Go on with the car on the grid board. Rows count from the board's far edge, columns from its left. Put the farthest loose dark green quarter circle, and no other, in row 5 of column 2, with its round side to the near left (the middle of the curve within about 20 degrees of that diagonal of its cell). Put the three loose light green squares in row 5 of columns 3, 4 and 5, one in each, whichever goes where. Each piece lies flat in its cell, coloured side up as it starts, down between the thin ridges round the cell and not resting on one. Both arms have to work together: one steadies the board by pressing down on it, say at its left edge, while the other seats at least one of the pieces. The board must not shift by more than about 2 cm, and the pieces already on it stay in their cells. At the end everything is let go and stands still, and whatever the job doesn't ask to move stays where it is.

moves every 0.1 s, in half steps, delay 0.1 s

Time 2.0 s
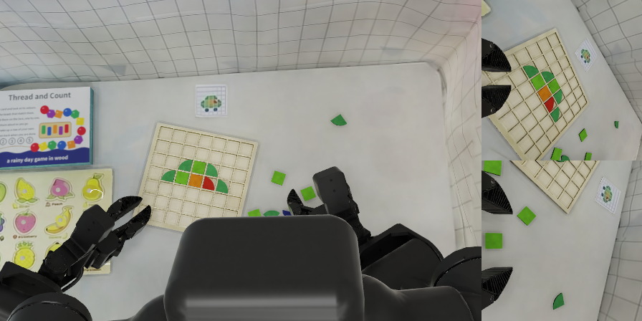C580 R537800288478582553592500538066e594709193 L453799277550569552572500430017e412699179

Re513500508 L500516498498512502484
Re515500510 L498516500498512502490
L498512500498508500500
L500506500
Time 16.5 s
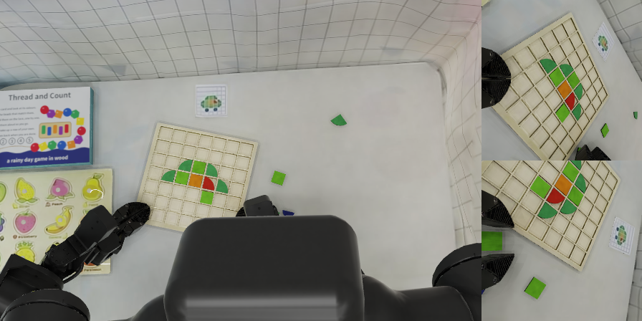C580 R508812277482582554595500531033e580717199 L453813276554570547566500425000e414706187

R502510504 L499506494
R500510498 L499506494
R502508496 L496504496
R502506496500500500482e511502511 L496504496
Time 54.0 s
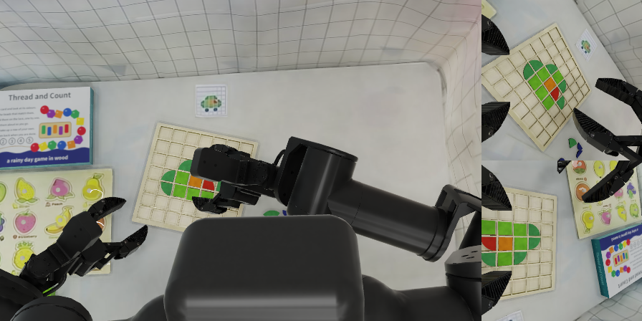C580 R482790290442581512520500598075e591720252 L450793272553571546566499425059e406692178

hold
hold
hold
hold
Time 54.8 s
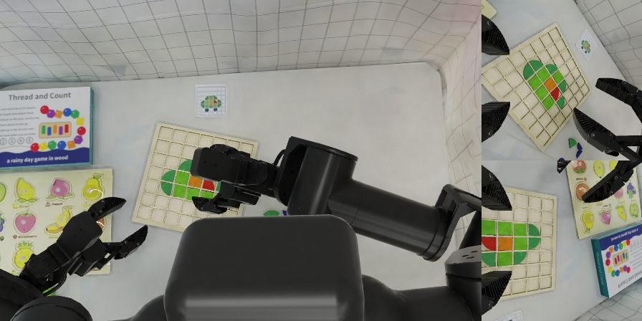C580 R482790290442581512520500598075e591720252 L450793272553571546566499425059e406692178

hold
hold
hold
hold
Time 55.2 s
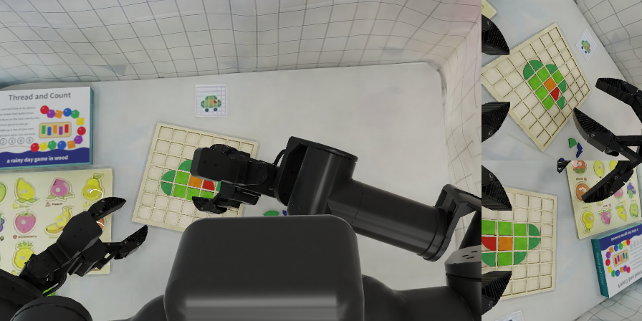C580 R482790290442581512520500598075e591720252 L450793272553571546566499425059e406692178

done
